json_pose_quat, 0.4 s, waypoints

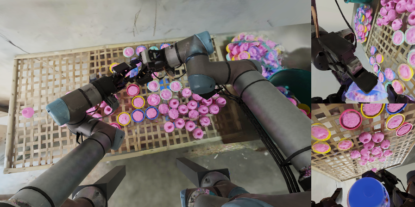R 540 54 243, -1 87 -50, -96 13 24, 87. L 541 43 245, 58 -74 -35, -21 27 -94, 71. Camera 262 -2 800, 24 -6 -97, -10 -99 4
{"right": {"position": [0.540, 0.054, 0.243], "rotation": [0.297, -0.523, 0.689, 0.403], "gripper": 0.087}, "left": {"position": [0.541, 0.043, 0.245], "rotation": [0.187, -0.267, 0.776, -0.540], "gripper": 0.071}}

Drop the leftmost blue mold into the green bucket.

{"right": {"position": [0.540, 0.060, 0.238], "rotation": [0.295, -0.522, 0.690, 0.405], "gripper": 0.034}, "left": {"position": [0.542, 0.043, 0.245], "gripper": 0.031}}
